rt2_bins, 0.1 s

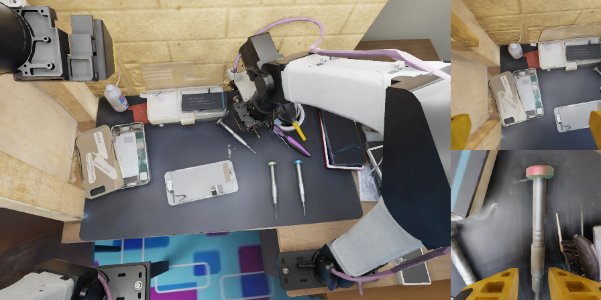R 343 -112 22, 22 10 -97, 41 -91 0, 23. L 279 171 319, 49 0 -87, -2 -100 -1, 94. Camera 52 -4 570, 36 -7 -93, -8 -100 4

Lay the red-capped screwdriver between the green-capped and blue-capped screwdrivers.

0 128 128 126 128 128 128 190 128 128 128 128 128 128 0
